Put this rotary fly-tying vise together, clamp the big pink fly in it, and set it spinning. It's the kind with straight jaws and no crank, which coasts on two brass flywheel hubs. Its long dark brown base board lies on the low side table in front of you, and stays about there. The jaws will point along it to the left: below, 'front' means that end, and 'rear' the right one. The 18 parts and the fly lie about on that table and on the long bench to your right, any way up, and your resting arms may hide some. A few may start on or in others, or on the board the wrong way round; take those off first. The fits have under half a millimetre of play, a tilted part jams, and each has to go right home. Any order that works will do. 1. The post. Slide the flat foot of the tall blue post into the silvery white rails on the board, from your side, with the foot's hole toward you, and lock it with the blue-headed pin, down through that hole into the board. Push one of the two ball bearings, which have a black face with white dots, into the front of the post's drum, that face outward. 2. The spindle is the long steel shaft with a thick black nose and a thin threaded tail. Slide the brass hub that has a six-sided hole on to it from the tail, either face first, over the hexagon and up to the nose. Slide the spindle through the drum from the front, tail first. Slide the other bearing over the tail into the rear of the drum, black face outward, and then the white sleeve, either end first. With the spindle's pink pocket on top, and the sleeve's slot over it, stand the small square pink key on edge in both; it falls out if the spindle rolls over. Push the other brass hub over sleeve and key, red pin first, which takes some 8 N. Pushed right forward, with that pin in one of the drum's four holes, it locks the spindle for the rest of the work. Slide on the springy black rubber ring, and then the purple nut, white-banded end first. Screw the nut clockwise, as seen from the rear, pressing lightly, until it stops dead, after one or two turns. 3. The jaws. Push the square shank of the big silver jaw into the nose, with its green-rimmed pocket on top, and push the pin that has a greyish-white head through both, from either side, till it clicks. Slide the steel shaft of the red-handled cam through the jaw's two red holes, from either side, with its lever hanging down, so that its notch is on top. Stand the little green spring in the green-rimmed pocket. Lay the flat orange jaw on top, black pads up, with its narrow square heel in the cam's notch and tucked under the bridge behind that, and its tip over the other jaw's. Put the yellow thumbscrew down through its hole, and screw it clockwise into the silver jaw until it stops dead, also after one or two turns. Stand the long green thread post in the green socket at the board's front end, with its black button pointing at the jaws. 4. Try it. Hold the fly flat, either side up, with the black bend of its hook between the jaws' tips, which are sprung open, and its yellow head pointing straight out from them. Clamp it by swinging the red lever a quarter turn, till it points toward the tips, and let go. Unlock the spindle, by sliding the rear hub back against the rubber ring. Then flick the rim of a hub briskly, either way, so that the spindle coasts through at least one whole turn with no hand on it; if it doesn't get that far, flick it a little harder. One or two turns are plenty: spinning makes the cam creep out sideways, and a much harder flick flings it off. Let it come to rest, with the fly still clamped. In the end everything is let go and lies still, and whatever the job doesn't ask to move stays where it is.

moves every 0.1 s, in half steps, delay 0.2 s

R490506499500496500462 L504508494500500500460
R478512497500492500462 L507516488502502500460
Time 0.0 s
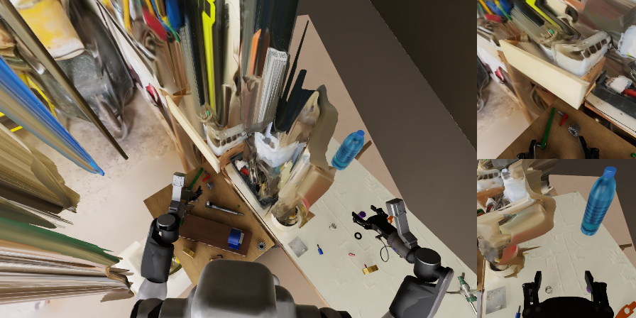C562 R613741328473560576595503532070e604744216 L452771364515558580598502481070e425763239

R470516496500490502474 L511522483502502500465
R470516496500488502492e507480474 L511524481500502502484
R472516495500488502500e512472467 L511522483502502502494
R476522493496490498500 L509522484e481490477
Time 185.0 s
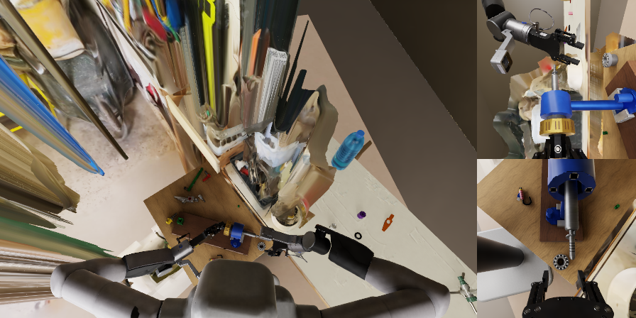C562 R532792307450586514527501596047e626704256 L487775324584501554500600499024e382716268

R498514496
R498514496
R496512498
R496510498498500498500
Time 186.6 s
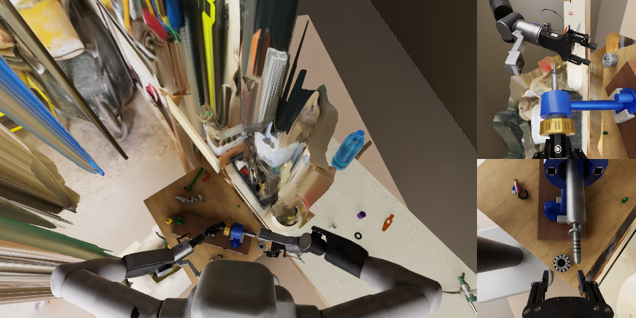C562 R531799307451586513528501596047e624708258 L487775324584501554500600499024e382716268

hold
R494508500
R492514500
R492516500
R492514500
R492512500
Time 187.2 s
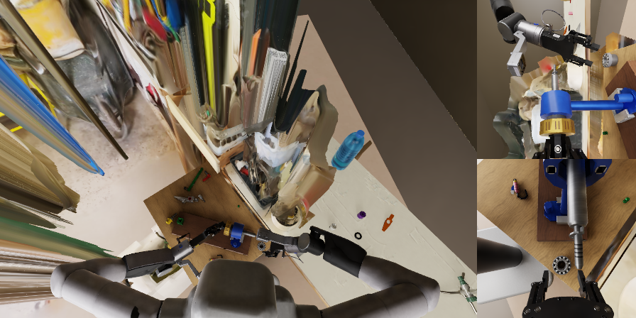C562 R530801308451586513528501596047e624709260 L487775324584501554500600499024e382716268

R492512498
R492510498
R492510498
R494508500
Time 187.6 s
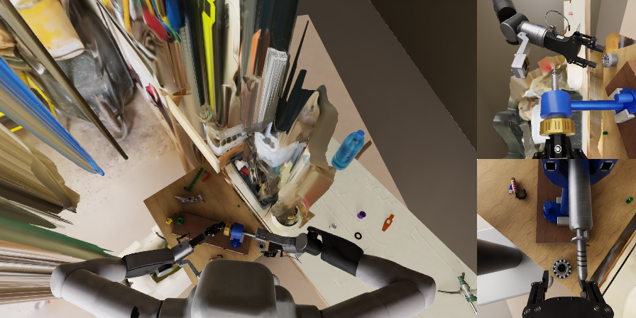C562 R528803308451586513528501596047e623711261 L487775324584501554500600499024e382716268

R496506500500502500500
R496506500
R496508498
R496508498
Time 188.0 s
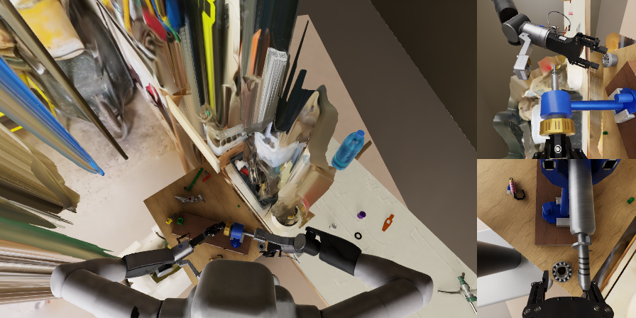C562 R527804309451586514528501596047e622712262 L487775324584501554500600499024e382716268

R496508500
R494508500
R494510500
R494510498
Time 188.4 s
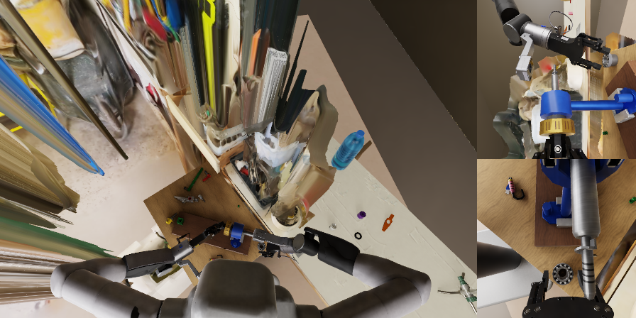C562 R527806309452586514529501596047e622713263 L487775324584501554500600499024e382716268

R496508498
R498504498500498500490
R498502500500500500490
R498502500500500500460
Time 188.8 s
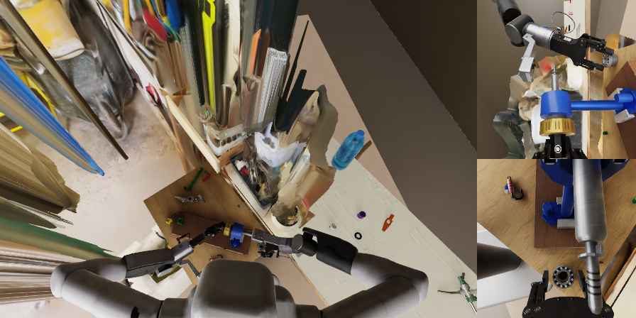C562 R526807309451586514528501596045e621714264 L487775324584501554500600499024e382716268

R500502500500500500462
R500502500500500500466
R502502500500500500466
R502500500500500500466
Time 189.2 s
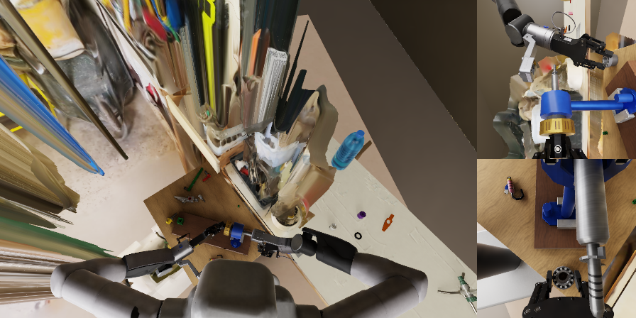C562 R526807309451586514528500596035e621714264 L487775324584501554500600499024e382716268

R502502500
R502502498
R502502498
R502500500
R502488498
R502478498
R500468500500502502490
R500466502
R500466502500502502490
R500476502
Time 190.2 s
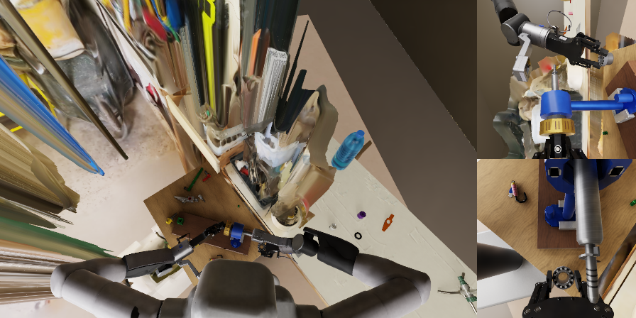C562 R526804308451586513529501596035e622712263 L487775324584501554500600499024e382716268

R502478496496506508490
R501476488493510514490
R505474488493512514490
R505478486493512512490
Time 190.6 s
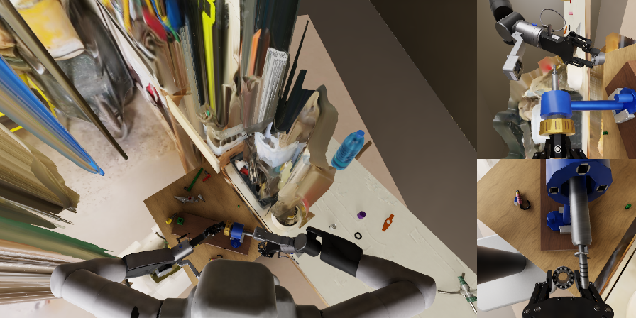C562 R525799307448584513531505595035e623710260 L487775324584501554500600499024e382716268

R503478484493514514490
R503478480491514516490
R505480480489514519490
R505480480489516519490
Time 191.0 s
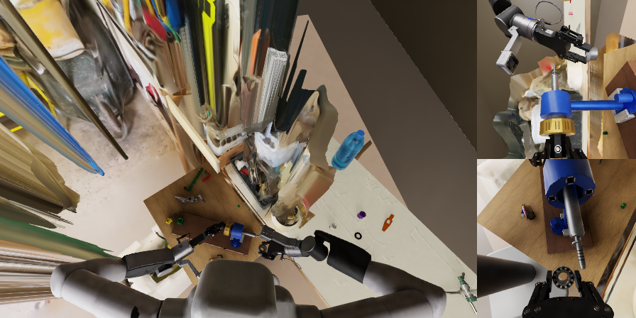C562 R526794304440579513539514591035e626707254 L487775324584501554500600499024e382716268

R507480480489518519490
R505482480491516516490
R507484478489516519490
R505480478487518521490
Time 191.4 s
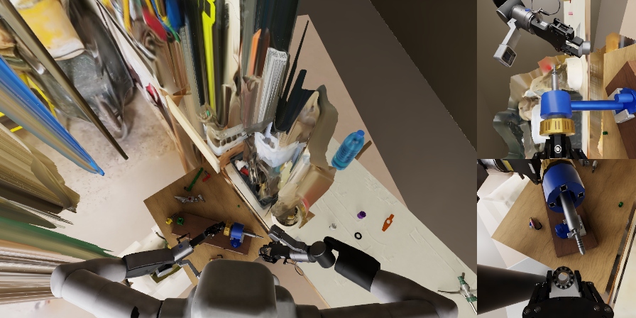C562 R526789300431571515546526585035e628703247 L487775324584501554500600499024e382716268

R507486482489514517490
R507484482489516519490
R507480484485520525490
R507490488489512515490
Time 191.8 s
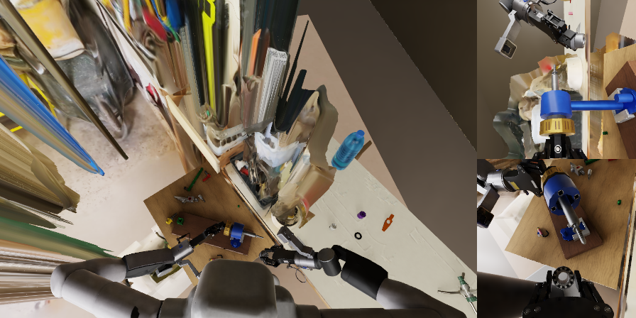C562 R526785297424562518550539577035e628700241 L487775324584501554500600499024e382716268

R509492490491514514490
R507482490487520523490
R511486487483522525490
R512486491483522527490
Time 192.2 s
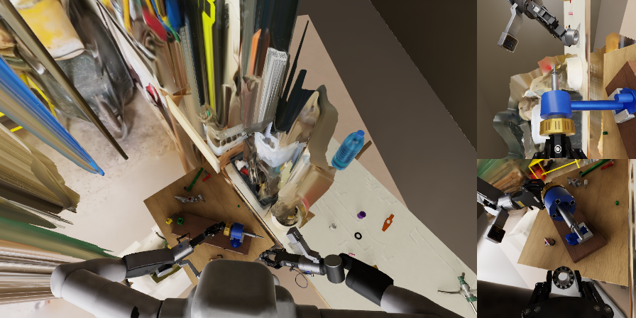C562 R527781295417551523552553567035e628697237 L487775324584501554500600499024e382716268

R512488495483524527490
R514492497483524525490
R512492499483522527490
R512492503483522527490
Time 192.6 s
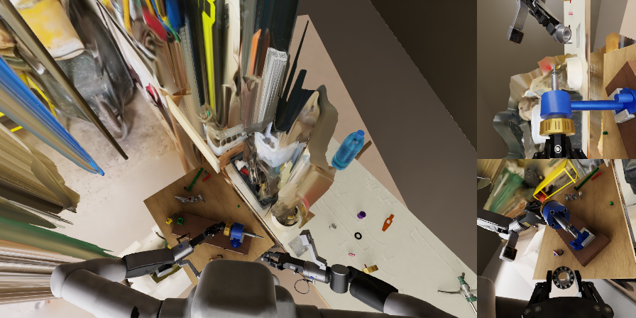C562 R529777294413537532549570552035e628695235 L487775324584501554500600499024e382716268

R510494505483522527490
R510494507483522527490
R511498511483522527490
R511498515485520527490
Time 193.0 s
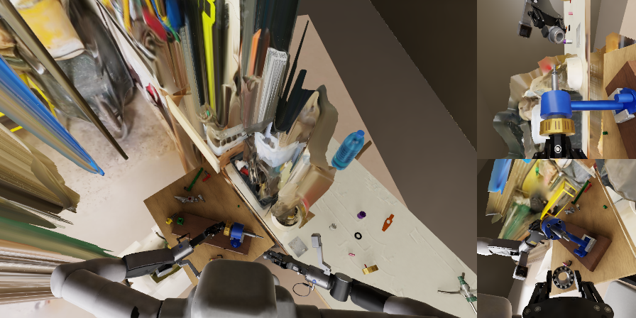C562 R531775296413524543541584535035e628697236 L487775324584501554500600499024e382716268

R511500517485520527490
R511500519485520525490
R504502510491512514490
R504502510493510512490
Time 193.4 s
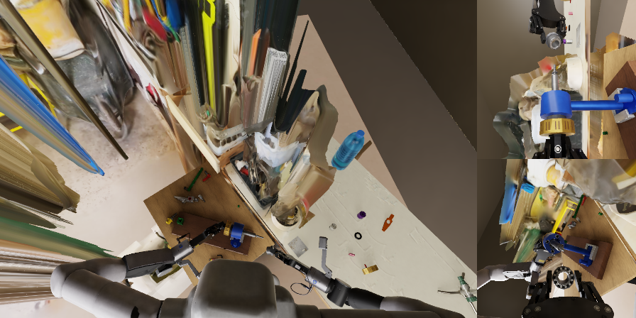C562 R534774300417512555527594519035e628700239 L487775324584501554500600499024e382716268

R507500516491514516490
R507500514491514516490
R502500506495508510490
R502502508495506510490
